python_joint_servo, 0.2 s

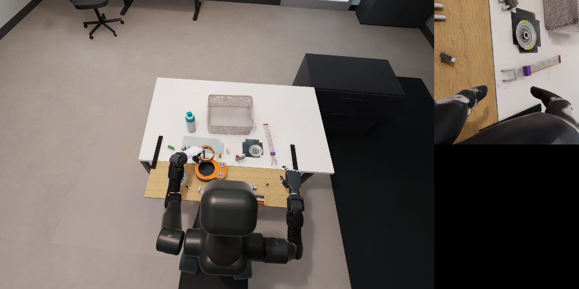R joints -7 -31 -16 -31 -54 5 34, 428 -323 176, 62 32 -72, 77 -6 63, 48, tips -17 87 169, -16 156 178, -33 104 137, -39 104 115, -53 104 115. L joints -41 16 4 1 49 4 -72, 493 141 134, -28 -66 -70, 92 -39 0, 10, tips 42 113 146, 40 154 144, 50 116 106, 63 116 91, 86 113 82. Camera -88 29 1286, 52 3 -86, 8 -100 2
right.servo_j([-0.124, -0.543, -0.284, -0.534, -0.946, 0.095, 0.592])
right.gripper.move(0.048)
right.move_thumb(-0.017, 0.087, 0.169)
right.move_index(-0.016, 0.156, 0.178)
right.move_middle(-0.033, 0.104, 0.137)
right.move_ring(-0.039, 0.104, 0.115)
right.move_little(-0.053, 0.104, 0.115)
left.servo_j([-0.724, 0.278, 0.066, 0.013, 0.853, 0.075, -1.256])
left.gripper.move(0.010)
left.move_thumb(0.042, 0.113, 0.146)
left.move_index(0.040, 0.154, 0.144)
left.move_middle(0.050, 0.116, 0.106)
left.move_ring(0.063, 0.116, 0.091)
left.move_little(0.086, 0.113, 0.082)

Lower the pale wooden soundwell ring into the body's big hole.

right.gripper.move(0.051)
right.move_index(-0.016, 0.155, 0.178)
left.servo_j([-0.676, 0.379, -0.066, -0.074, 0.727, 0.149, -1.260])
left.gripper.move(0.000)
